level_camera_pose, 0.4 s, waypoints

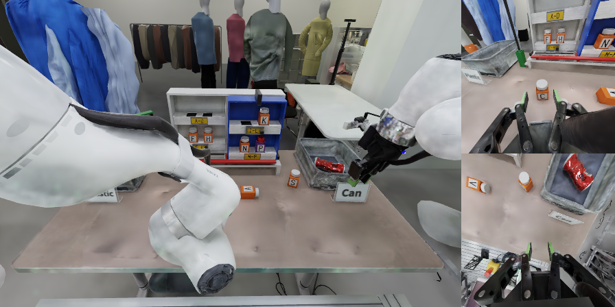R 384 381 444, -6 98 17, 93 0 36, 43. L -112 485 470, -29 34 89, 95 0 31, 63. Camera 561, 1 55 83, 100 -2 0
R596595361494598517593500536043 L472621368471534589595500531063

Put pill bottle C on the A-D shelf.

R596595361494598517593500536042 L474624366473534590596500529062
